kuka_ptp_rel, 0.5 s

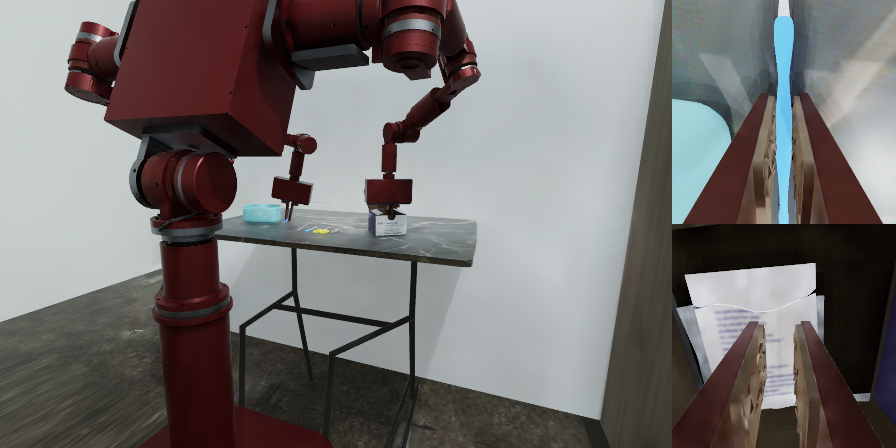R joints 14 83 -20 -53 96 68 19, 477 -223 31, -1 0 -100, 47 -88 0, 10. L joints -3 112 -12 -18 -55 86 -60, 533 176 18, 2 22 -97, 31 -93 -20, 5. Camera -591 -509 232, 90 39 -18, 40 -92 0

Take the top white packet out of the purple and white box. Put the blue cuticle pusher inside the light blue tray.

R: PTP_REL {A1 -0.65, A2 0.01, A3 0.20, A4 0.58, A5 0.11, A6 0.08, A7 0.03}
R: GRIP(16.6)
L: PTP_REL {A1 -3.68, A2 -9.67, A3 -3.15, A4 -23.32, A5 -1.77, A6 11.78, A7 -3.26}
L: GRIP(0.0)
